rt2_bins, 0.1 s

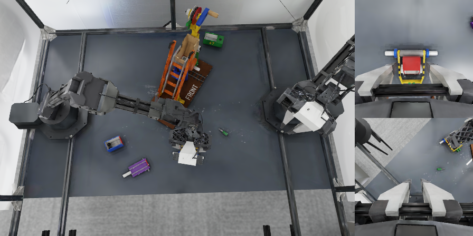R -144 -325 301, -36 35 -87, 69 72 0, 19. L -151 -50 58, -26 5 -96, 17 99 0, 61. Camera -319 -13 968, 30 1 -95, -2 -100 -1

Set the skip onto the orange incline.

0 128 128 128 128 128 128 179 127 128 125 128 128 128 2
